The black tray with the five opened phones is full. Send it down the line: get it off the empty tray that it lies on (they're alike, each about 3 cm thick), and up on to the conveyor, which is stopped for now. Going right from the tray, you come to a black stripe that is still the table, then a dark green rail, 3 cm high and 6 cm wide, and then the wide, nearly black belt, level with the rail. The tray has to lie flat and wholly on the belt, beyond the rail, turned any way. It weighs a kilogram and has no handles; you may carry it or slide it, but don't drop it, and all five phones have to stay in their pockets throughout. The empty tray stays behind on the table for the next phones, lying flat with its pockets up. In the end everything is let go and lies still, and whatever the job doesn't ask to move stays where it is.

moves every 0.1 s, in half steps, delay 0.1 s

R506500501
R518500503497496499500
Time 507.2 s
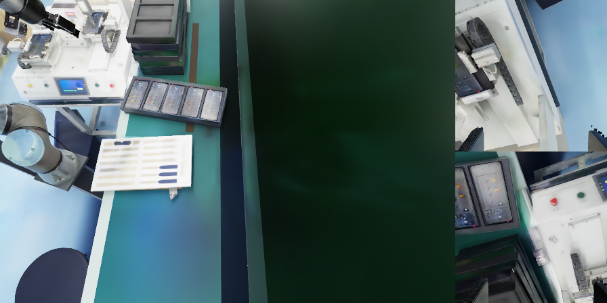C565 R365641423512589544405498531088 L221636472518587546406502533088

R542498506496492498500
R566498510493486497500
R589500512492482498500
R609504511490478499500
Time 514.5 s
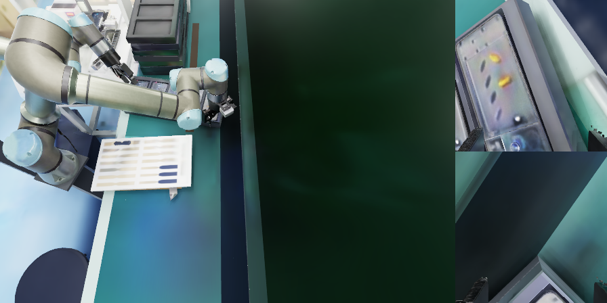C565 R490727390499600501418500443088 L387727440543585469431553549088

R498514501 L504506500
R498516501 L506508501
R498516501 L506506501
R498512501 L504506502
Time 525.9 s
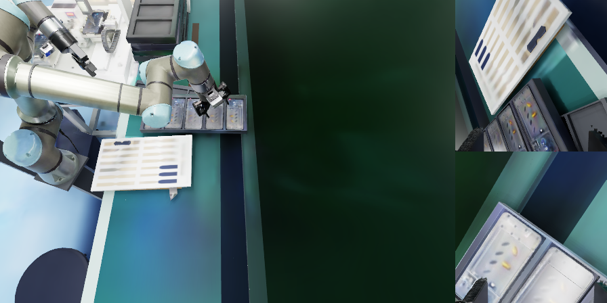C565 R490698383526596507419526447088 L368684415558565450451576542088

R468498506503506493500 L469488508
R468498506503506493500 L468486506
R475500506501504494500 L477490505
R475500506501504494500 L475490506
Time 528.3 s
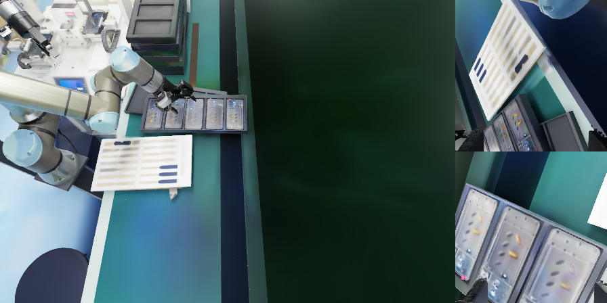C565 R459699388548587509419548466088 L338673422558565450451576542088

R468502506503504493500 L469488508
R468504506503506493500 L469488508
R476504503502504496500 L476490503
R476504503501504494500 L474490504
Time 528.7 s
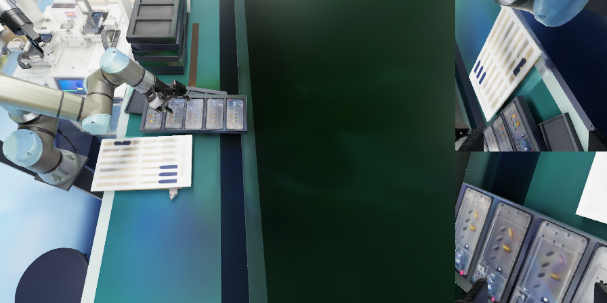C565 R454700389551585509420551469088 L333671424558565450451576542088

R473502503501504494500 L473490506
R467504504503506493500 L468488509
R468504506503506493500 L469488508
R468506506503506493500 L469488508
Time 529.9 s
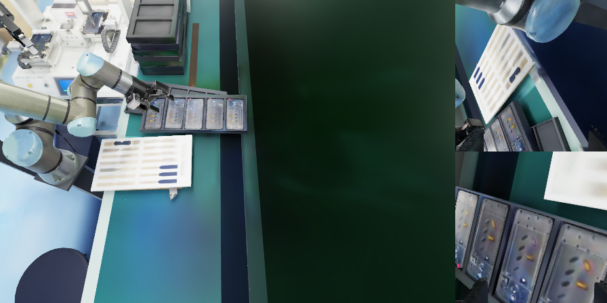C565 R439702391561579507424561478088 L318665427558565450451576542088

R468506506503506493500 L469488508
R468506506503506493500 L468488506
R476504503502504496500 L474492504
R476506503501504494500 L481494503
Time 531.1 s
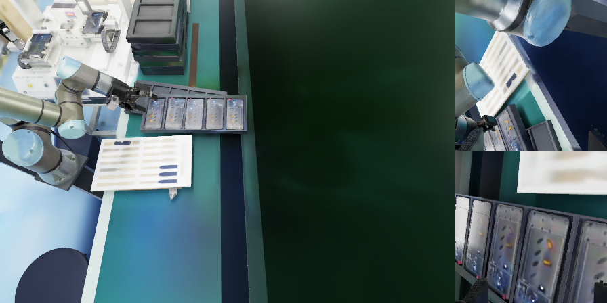C565 R423705394570571504430570488088 L307662429558565450451576542088

R474506504502504496500
R467508504503504493500
R469510503503506493500
R472508504501506494500
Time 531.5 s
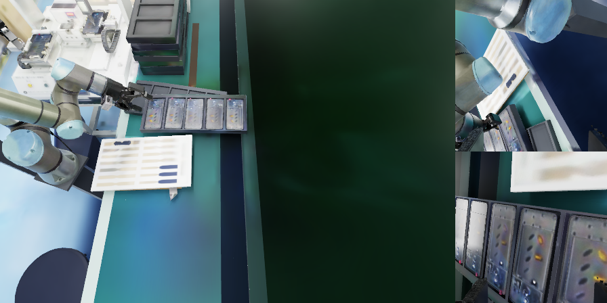C565 R418705395573569504432573491088 L307662429558565450451576542088

R474508504501504494500
R476506503501504494500
R479508501
R481506503501504497500
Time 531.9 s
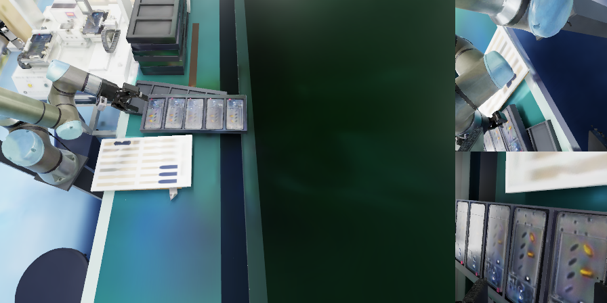C565 R414707395575566502434575493088 L307661429558565450451576542088

R487504501
R487504501502502496500
R488504500502502496500
R487504501502504496500
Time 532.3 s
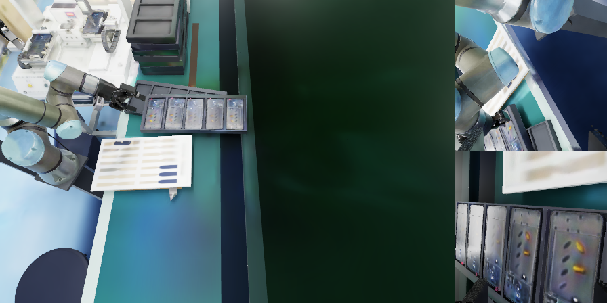C565 R411707396577564502436577495088 L307661429558565450451576542088

R487504501
R488504500501504497500
R489504502
R491504501501502497500
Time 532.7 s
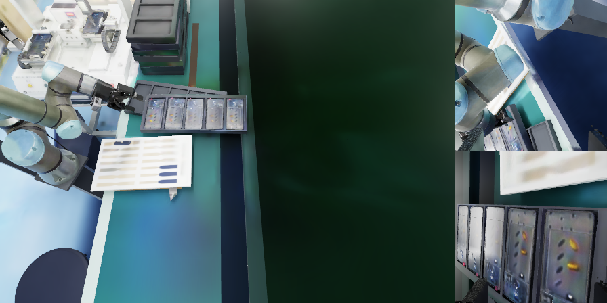C565 R409708396578563500437578497088 L307661429558565450451576542088

R491502501501502497500
R493502500
R494502502501502497500
R494504499
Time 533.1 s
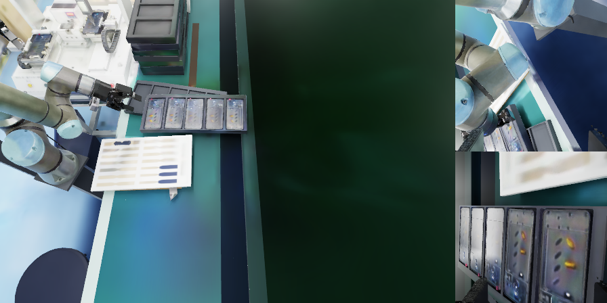C565 R408708396579562500438579498088 L307661429558565450451576542088

R493504500501502497500
R494502499
R494502502
R496502500502502499500
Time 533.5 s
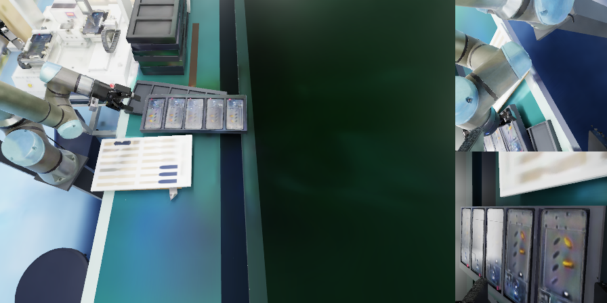C565 R407708396580560499440580499088 L307661429558565450451576542088

R493502500
R493502500
R493502500501502497500
R494502502
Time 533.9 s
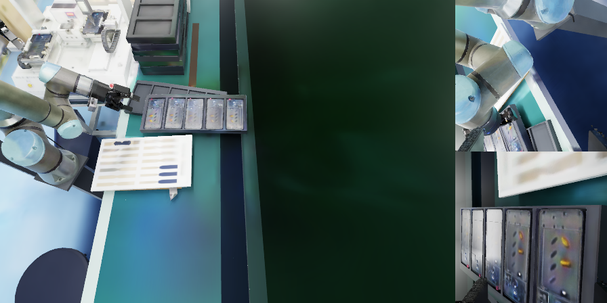C565 R406708396580560499440580500088 L307661429558565450451576542088

R496502500
hold
hold
hold
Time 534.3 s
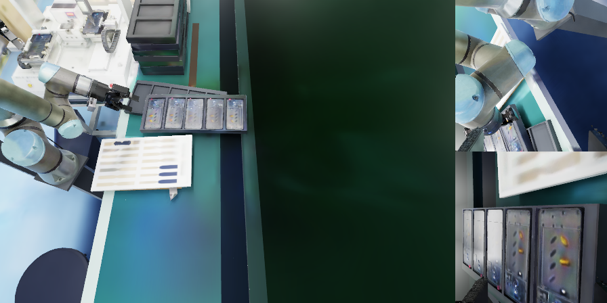C565 R405708397581559499441581501088 L307661429558565450451576542088

hold
R502514499
R506524498
R508534497
R509532499
R508534497
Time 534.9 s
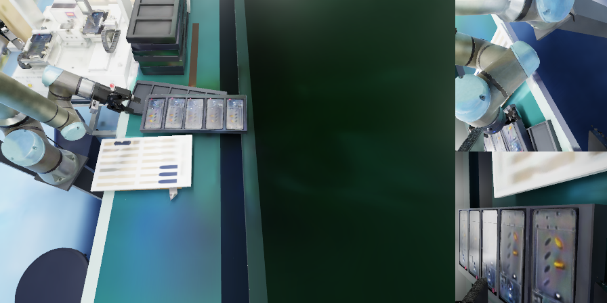C565 R406712396581559499441581501088 L307661429558565450451576542088

R506524498
R506524498
R507526500
R509534499
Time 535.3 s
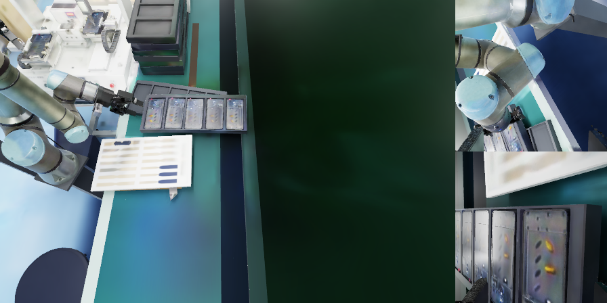C565 R407717396581559499441581501088 L307661429558565450451576542088

R509532499
R509532499
R507522500
R509522499
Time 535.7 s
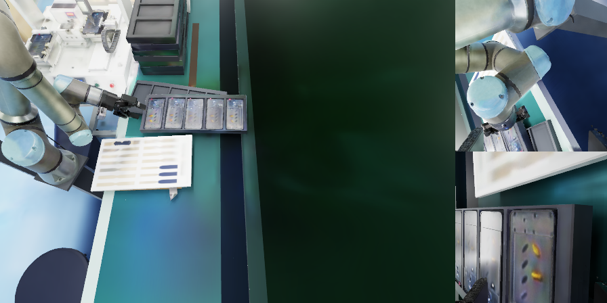C565 R409723396581559498441581501088 L307661429558565450451576542088

R512524500
R516532499
R513526501
R517518501
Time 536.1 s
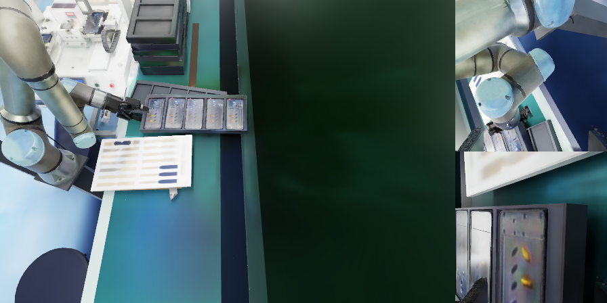C565 R411727396581559499441581501088 L307661429558565450451576542088

R522514500
R532510498
R533506500
R526500500
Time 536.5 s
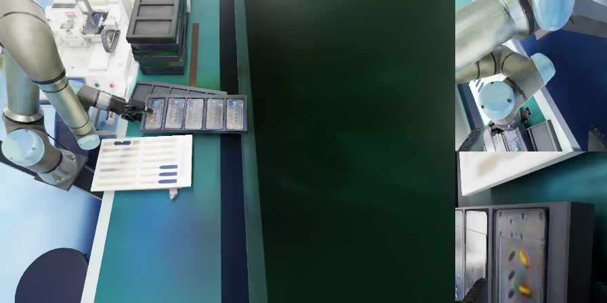C565 R415730396581559499441581501088 L307661429558565450451576542088

R520498502
R519494500
R522486500
R519478500
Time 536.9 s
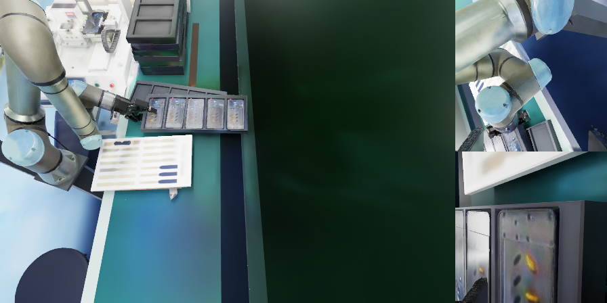C565 R418729396580559498441580501088 L307661429558565450451576542088

R523472499
R529470501
R533474500
R532478501
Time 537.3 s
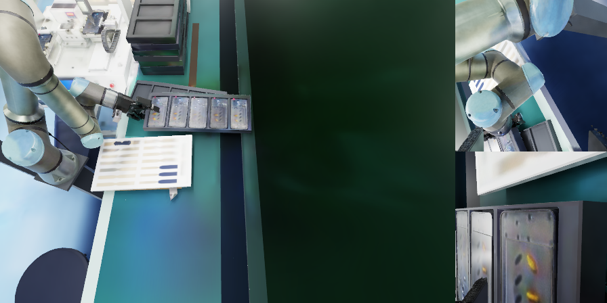C565 R423725395580559498441580501088 L307661429558565450451576542088

R532484501
R527484502
R529490501
R531494500
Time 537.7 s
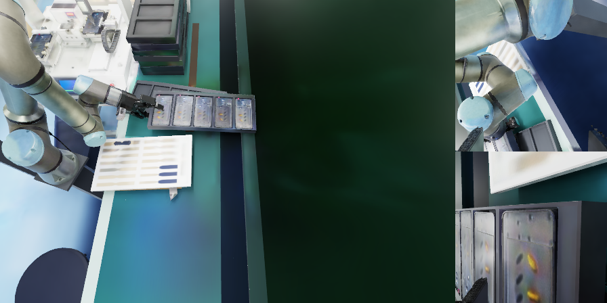C565 R428723396580559498441580501088 L307661429558565450451576542088

R536498501
R534500502
R534500502
R534500502
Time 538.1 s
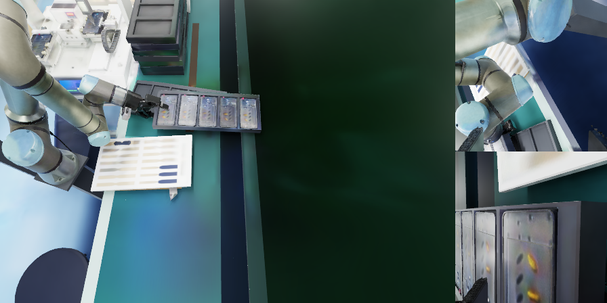C565 R433722396581559499441581501088 L307661429558565450451576542088

R524500501
R524500501
R526500500
R534500502
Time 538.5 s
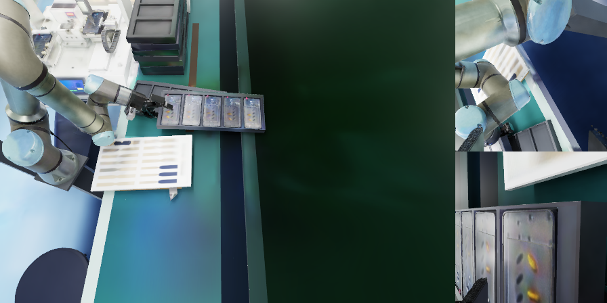C565 R438722396581559499441581501088 L307661429558565450451576542088

R534500502
R534500502
R535500499
R533500500
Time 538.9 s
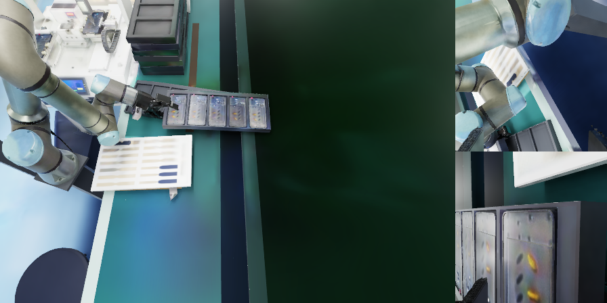C565 R444722396581559499441581501088 L307661429558565450451576542088

R529500501
R527500502
R529500501
R534500502
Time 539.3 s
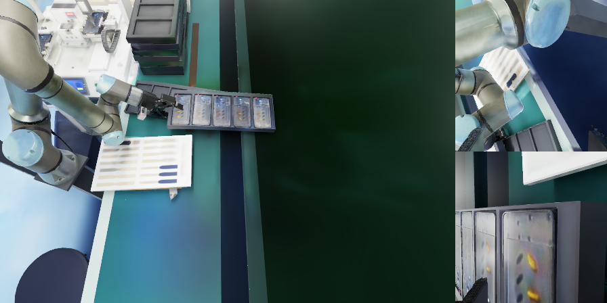C565 R449722396581559499441581501088 L307661429558565450451576542088

R536500501
R536500501
R536500501
R534500502
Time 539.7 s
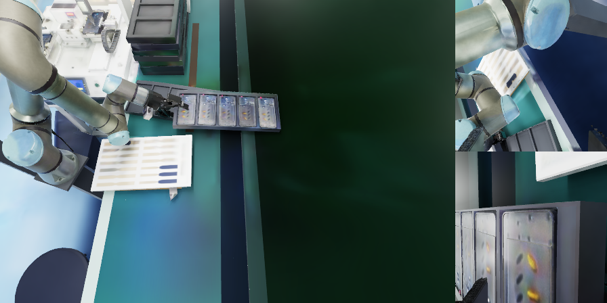C565 R456722396581559499441581501088 L307661429558565450451576542088

R527500502
R529500501
R531500500
R536500501
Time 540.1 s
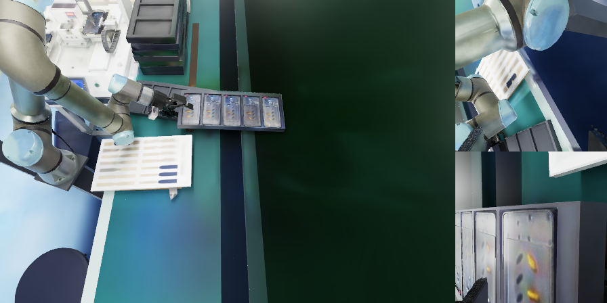C565 R460722397581559499441581501088 L307661429558565450451576542088

R533500500
R534500502
R536500501
R536500501
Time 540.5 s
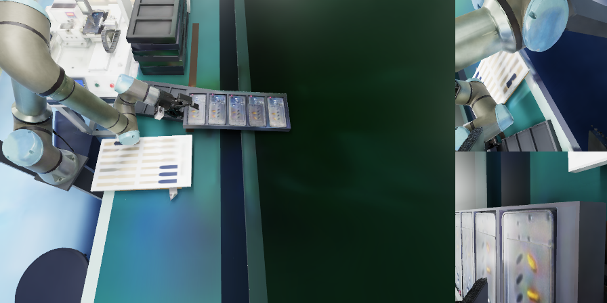C565 R467722397581559499441581501088 L307661429558565450451576542088

R529500501
R526500500
R529500501
R536500501
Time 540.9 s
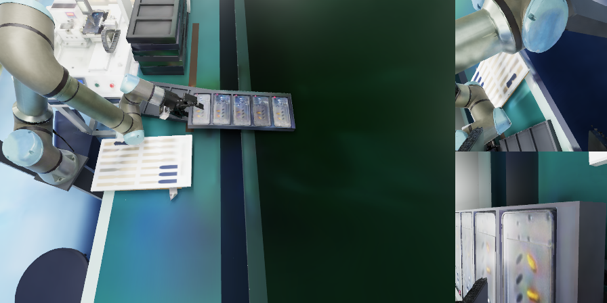C565 R471722397581559499441581501088 L307661429558565450451576542088

R536500501
R534500502
R533500500
R534500502
